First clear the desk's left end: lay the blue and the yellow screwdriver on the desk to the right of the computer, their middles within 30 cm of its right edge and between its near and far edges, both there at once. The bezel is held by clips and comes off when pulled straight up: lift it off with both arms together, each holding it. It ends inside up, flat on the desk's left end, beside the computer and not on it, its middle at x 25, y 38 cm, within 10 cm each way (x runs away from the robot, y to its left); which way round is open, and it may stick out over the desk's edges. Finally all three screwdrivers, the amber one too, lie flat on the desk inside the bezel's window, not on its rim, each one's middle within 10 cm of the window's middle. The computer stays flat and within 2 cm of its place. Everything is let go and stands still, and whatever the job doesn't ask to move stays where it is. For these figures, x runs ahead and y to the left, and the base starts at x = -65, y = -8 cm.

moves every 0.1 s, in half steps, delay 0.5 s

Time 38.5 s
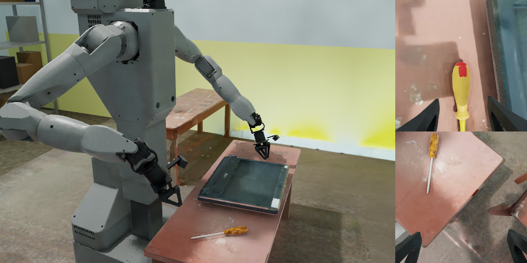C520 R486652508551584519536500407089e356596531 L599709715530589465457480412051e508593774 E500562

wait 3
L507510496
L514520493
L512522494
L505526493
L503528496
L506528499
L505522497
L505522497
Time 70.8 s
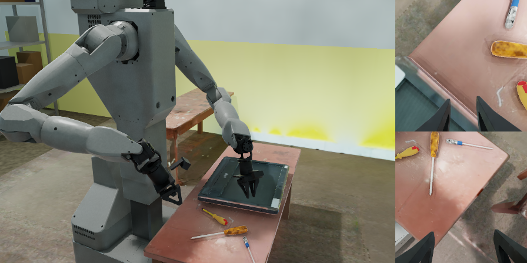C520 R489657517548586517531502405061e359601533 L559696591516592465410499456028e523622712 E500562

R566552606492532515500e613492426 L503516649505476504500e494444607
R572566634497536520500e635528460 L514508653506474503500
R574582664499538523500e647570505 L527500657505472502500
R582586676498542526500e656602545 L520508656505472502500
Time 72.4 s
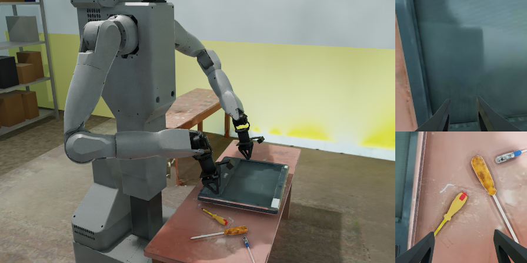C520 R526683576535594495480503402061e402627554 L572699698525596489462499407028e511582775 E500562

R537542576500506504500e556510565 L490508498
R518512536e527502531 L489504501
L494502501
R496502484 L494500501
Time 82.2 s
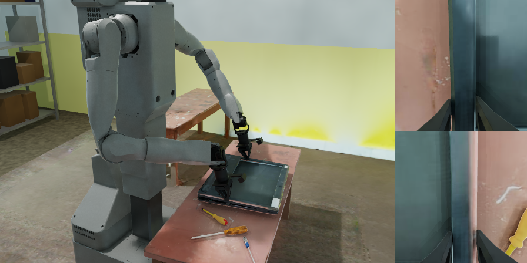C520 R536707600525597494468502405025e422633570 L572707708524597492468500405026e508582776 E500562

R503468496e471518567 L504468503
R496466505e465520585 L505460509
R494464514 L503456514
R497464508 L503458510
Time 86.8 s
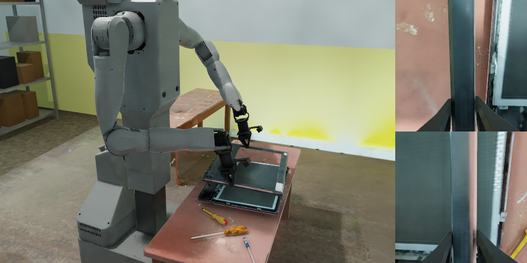C520 R543695615525597495473502404025e424634595 L573695724523597492472499404026e508572793 E500562

B501519510
B501520511
B501520510
B501520511
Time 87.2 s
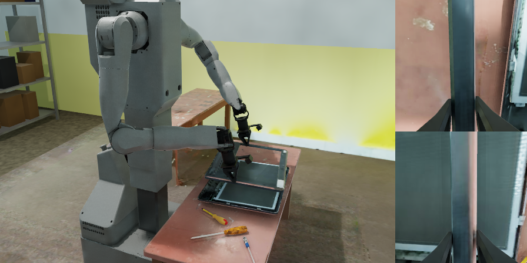C520 R546695622525597495475502403025e427634599 L573695732523597493475499403026e507572799 E500562

B502520511
B502520510
B502520510
B501520510
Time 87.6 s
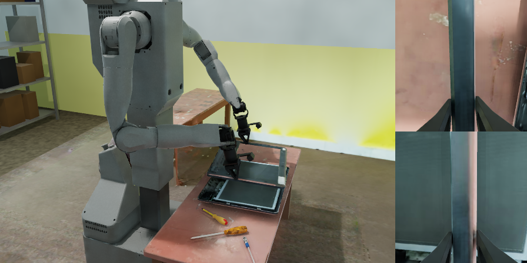C520 R549695628525597496478502403025e431634603 L573695739524597493477499403026e505572805 E500562

B501520510
B501520510
B501519510
B501519511
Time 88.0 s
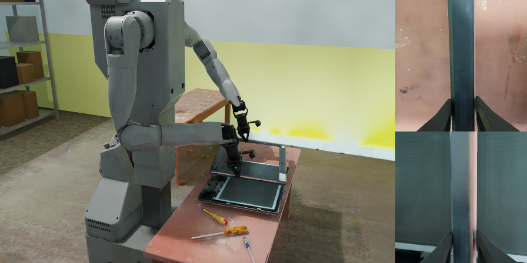C520 R552695635525597496480502402025e434634608 L574695747524597494479499402026e504572811 E500562

B501519511
B501520510
B501520510
B501520510
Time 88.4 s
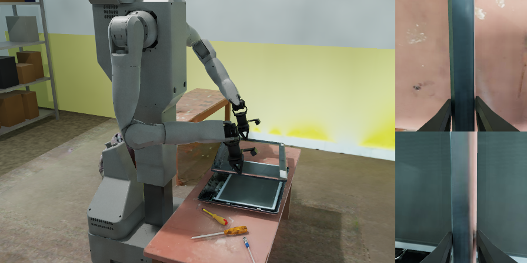C520 R554695642526597497482502402025e437634612 L574695754524597494481499402026e503572817 E500562

B501520510
B501520510
B501520511
B501520511
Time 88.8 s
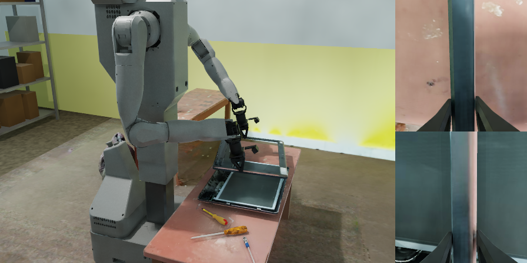C520 R556695649526597498484502401025e440634617 L574695762524597495483499401026e501572823 E500562

B500519510
B500519510
B500519510
B500520510
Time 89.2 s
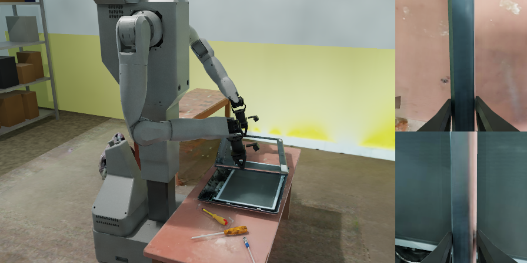C520 R559695656526597498486502401025e443634621 L573695769524597496485499401026e500572829 E500562

B500520511
B499520511
B499520510
B499520510
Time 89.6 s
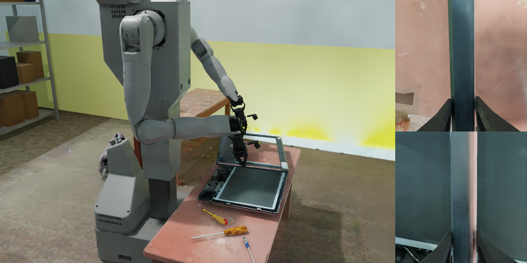C520 R561695663526597499488502401025e446634626 L573695776524597496488499401026e498572834 E500562

B499520510
B499520510
B498520510
B498520510
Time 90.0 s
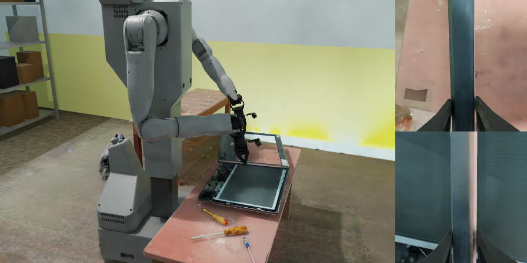C520 R563695671526597499491502400025e449634630 L573695784524597497490499401026e497572840 E500562

B498520511
B499520511
B499520511
B499520510
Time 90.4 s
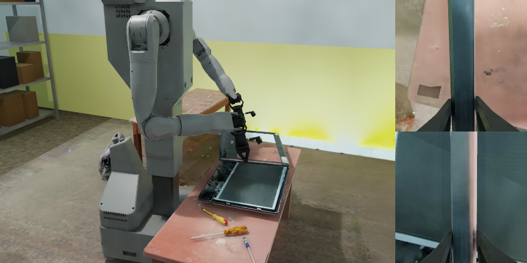C520 R565695678526597500493502400025e452634635 L572695791524597497492499400026e495572846 E500562

B499520510
B499520510
B499520510
B498519510
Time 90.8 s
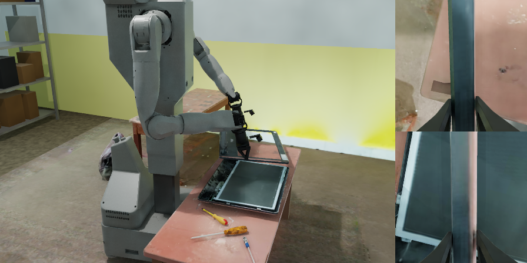C520 R566695685526597500495502400025e455634640 L571695799524597498495499400026e492572852 E500562

B498519510
B498520510
B499520511
B499520511
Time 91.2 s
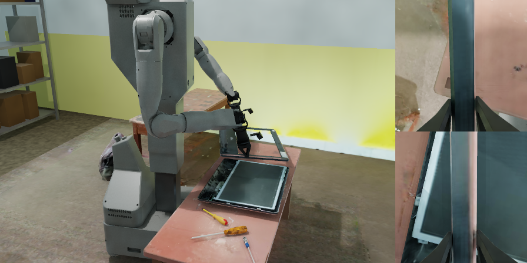C520 R568695693526597501497502400025e457634645 L570695806524597498497499400026e490572857 E500562

B499520510
B499520510
B499520510
B499520510
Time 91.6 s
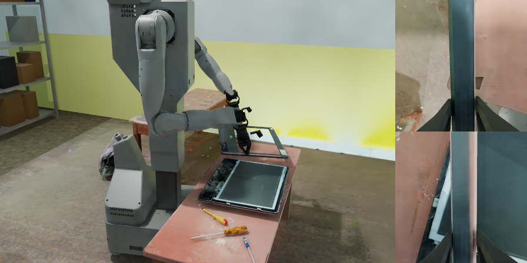C520 R569695700526597502500502400025e459634649 L568695813524597499499499400026e488572863 E500562

B499520511
B498520511
B498520510
B498520510
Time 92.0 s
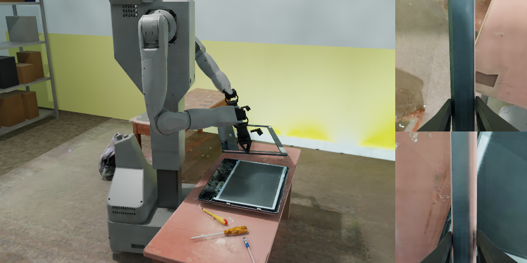C520 R570695707526597502502502400025e462634654 L567695821525597499501499400026e485572868 E500562

B499520510
B499520510
B499520510
B499520510
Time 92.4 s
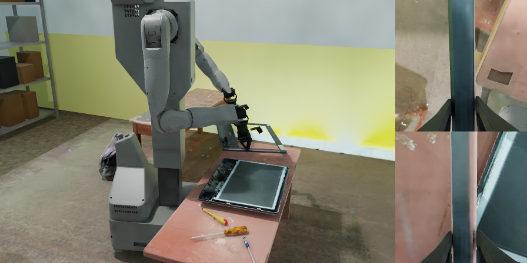C520 R571695715526597503504502400025e464634659 L565695828525597500503499400026e482572874 E500562

B499515507
B499510504
B499505502
hold
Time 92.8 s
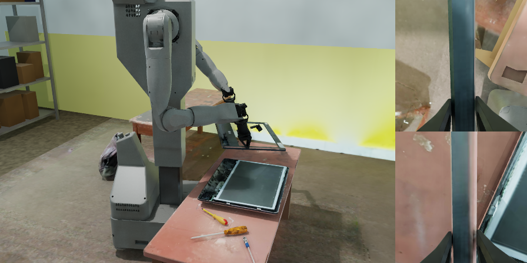C520 R572695722526597503506502400025e466634664 L564695835525597500506499400026e480572879 E500562

hold
hold
L500496500500500500538
L500496500500500500538
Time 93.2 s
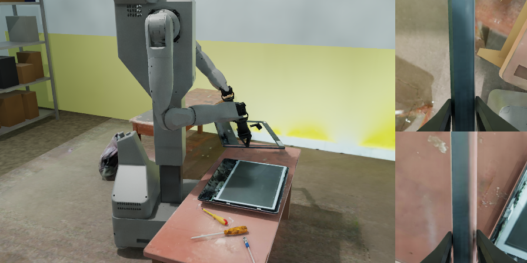C520 R572695727525597504508502400025e467634668 L563695840525597501507499400026e478572882 E500562

L500498498500500500532
R499496512506502500490 L495500492498500500512
R501492516506502500490 L495500490
R501490516506502500490 L497498492
R503492510 L498498496
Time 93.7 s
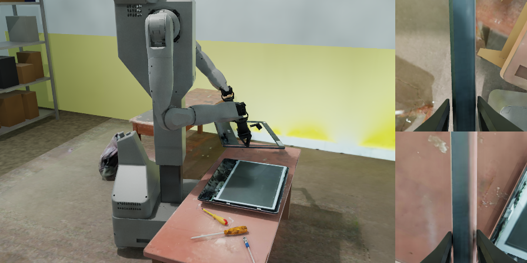C520 R572696725525597500509498400025e467634668 L563695841525597502507500400050e478572883 E500562

R504494504
R502496498
R504496498 L498488500
R504496498 L498478502
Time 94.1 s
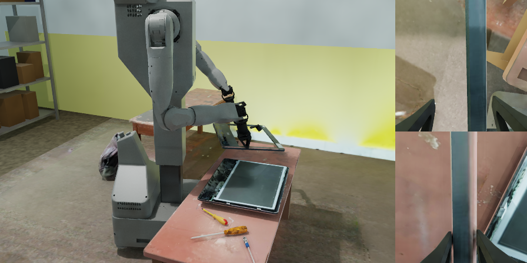C520 R571696725525597501508499400025e467634667 L564694841526597502507500400061e478572883 E500562

R504494498504502500490 L499462516494500500500
R504494496508502499490 L497450534490502499500
R506490494518502499490 L495452569480506496500
R506490494514504499490e512488453 L497472564486504495500
R505490488518504499490e515486439 L491482587484504497500
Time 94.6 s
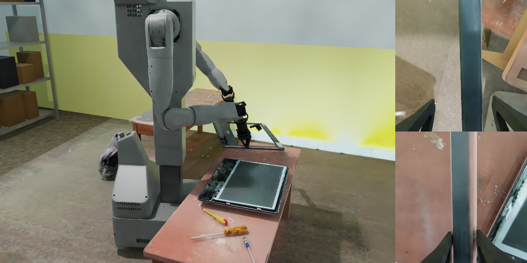C520 R571696726524597502509500400025e467634667 L563693841526597501507500400061e478569884 E500562

R509490487510502497490 L492488551484504497500
R511484487524504498490 L487490563480504498500
R507488493516504499490e516482447 L491490563482504497500
R504484498528504500490e518474424 L490492581476506496500
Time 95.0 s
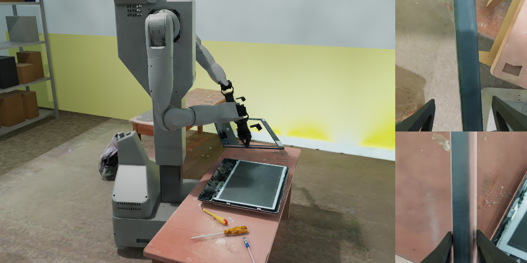C520 R572695726524596511507510401026e467633663 L563685848528595488504487401061e478559888 E500562

R509490481514502497490 L491492569480506496500
R516484475526506498490 L495492559476504496500
R514482475534506499490e506470427 L497488540468506497500
R507476489550506500490e505464417 L509490487468502497500
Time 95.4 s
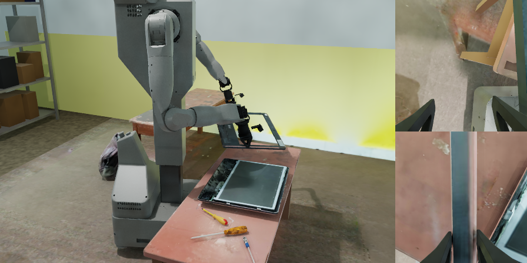C520 R572693726524594524506523403026e469631654 L563683857529591471500470405061e477552890 E500562

R510478473546506498490 L517498440474498498500
R515482461540508499490 L525494386474498500500
R512484467542506501490 L530490373474498500500
R505482484546504501490e501474456 L535488375474500498500
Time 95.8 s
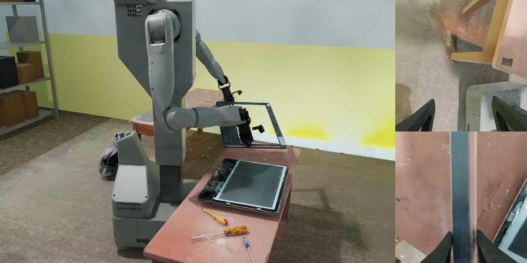C520 R573691725525588541505541409026e470628642 L562681867531582451493451413061e477552890 E500562

R505482486546506501490e503476460 L531488381476500498500
R510484473542506501490 L529490379476498500500
R516482469542508501490 L529488379476498500500e494564474
R516478475546508501490 L531488377474498500500e494572468
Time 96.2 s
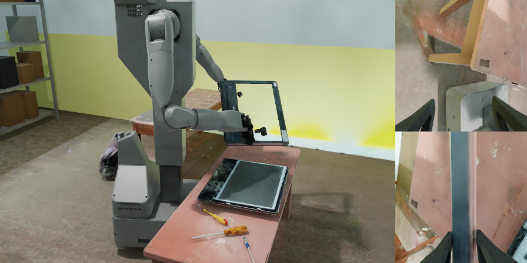C520 R576687720527570566504567426026e470623631 L563682853531573439495438422061e476559888 E500562

R511480481546506501490 L523494376474498500500
R507484483544504501490e514494499 L507506377476500504500
R509484483542504501490e518496503 L519498376474498502500
R513482481534504499490 L531486375474498500500
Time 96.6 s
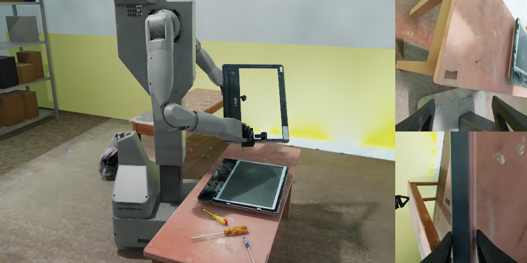C520 R576683718528546584501588452026e470620627 L570679831532563429496426433061e476569884 E500562

R515484483528506500490 L537482379474498498500
R509490491520504500490 L533484379476498498500
R506494496514502501490e516494499 L531486377476498500500e505578435
R504496498e517488491 L529488377474498500500e505578429
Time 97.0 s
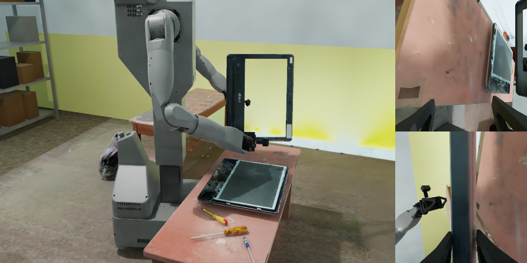C520 R576679716530516594500599484026e471620627 L573680808532551420497416446061e477582877 E500562

R508494493 L529490375474498500500
R511494491 L521496376476498502500
R505496492 L523488376476498500500
R504498494 L521486378476500500500
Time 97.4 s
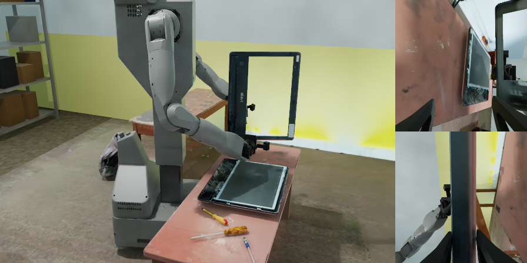C520 R578677714532501595499600500026e473621628 L579677785534537413497408460061e479596868 E500562

R504496496e511486485 L517486378476500500500e509560411
R502496498e513486485 L511490377478500502500e503558408
R504494494 L502492371478500502500
R504494496 L497494376480500502500
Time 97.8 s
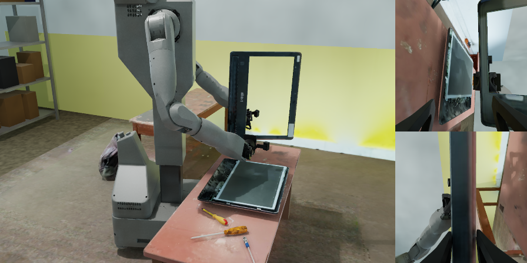C520 R578677714532500595499600500026e475620627 L583677763535523409498403475061e480609854 E500562

R496500504 L495496386482500501500
R494500504 L506490421486500499500
Re511488489 L510488447490500499500
Re509488489 L508490475
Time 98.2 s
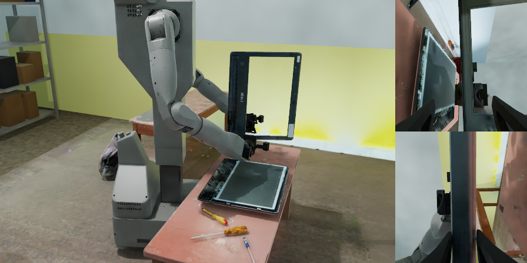C520 R579676713533500595500600500026e476619626 L586675741536509407499401490061e483619839 E500562

R506492498 L508496495e497502488
R506494496 L504496502e495500492
L502496502
R494502502 L494498496
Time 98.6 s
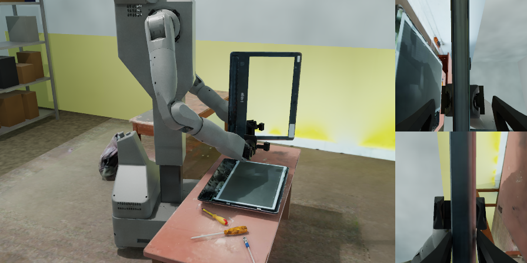C520 R578677714533500595499600500026e477619625 L584675722534500406500400500061e484625827 E500562

L492500497
hold
R502496500
L502496500
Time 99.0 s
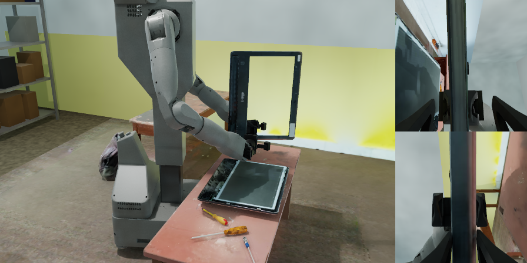C520 R579676713533500595500600500026e478618625 L587674723536500407498400499061e484626825 E500562

L502496500
hold
hold
hold
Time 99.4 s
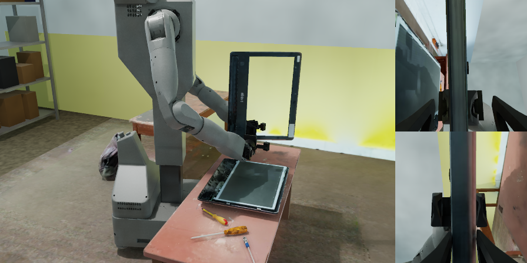C520 R578677713532500595500600500026e478618625 L586675723535500406499400499061e484626824 E500562

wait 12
L505500488
L508502475
L515504459
L522500444
L524494444
L524492450
L517492467
L512496479
